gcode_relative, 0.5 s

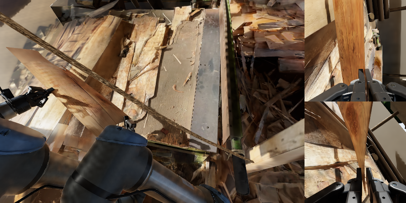R 424 165 178, 84 54 -8, 36 -44 82, 9. L 460 552 300, 87 -34 -35, 29 -22 93, 4. Camera 161 -121 861, 48 22 -85, 23 -97 -12

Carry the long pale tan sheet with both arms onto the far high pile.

T1 G91 G1 X7.7 Y12.8 Z-6.5 A-1.0 B-2.4 C3.1 S0.0
T2 G91 G1 X-18.7 Y15.7 Z-12.2 A-1.1 B-2.5 C3.0 S0.0
